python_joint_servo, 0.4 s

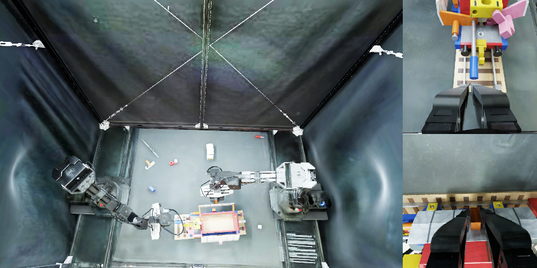R joints -5 14 14 15 66 73, -24 -80 91, -24 -3 -97, 10 -100 1, 11. L joints -35 -5 52 74 27 -106, -121 134 78, 6 -67 -74, -99 -10 1, 0. Camera -229 15 1235, 45 -1 -89, 2 -100 2
right.servo_j([-0.095, 0.238, 0.236, 0.268, 1.147, 1.276])
right.gripper.move(0.011)
left.servo_j([-0.610, -0.085, 0.903, 1.299, 0.463, -1.845])
left.gripper.move(0.000)

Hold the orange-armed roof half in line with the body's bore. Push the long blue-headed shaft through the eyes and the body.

right.gripper.move(0.000)
left.servo_j([-0.590, -0.060, 0.878, 1.313, 0.441, -1.840])
